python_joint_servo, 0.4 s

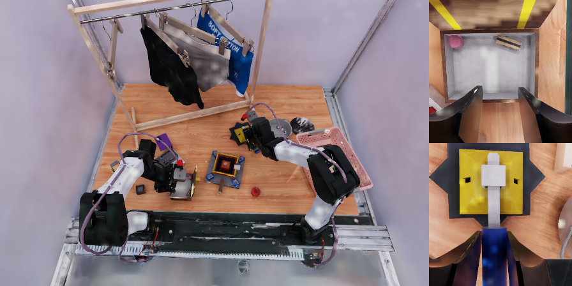R joints 30 101 55 3 9 -1, 393 -109 48, 71 23 -67, 40 -91 11, 26. L joints -2 70 38 -57 42 90, 170 214 57, -2 -67 -74, -100 3 0, 39. Camera -165 40 956, 51 2 -86, 2 -100 -1
right.servo_j([0.529, 1.758, 0.965, 0.055, 0.159, -0.017])
right.gripper.move(0.026)
left.servo_j([-0.030, 1.229, 0.661, -0.996, 0.726, 1.570])
left.gripper.move(0.039)

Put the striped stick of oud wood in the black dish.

right.gripper.move(0.000)
left.servo_j([-0.101, 1.304, 0.663, -0.990, 0.790, 1.664])
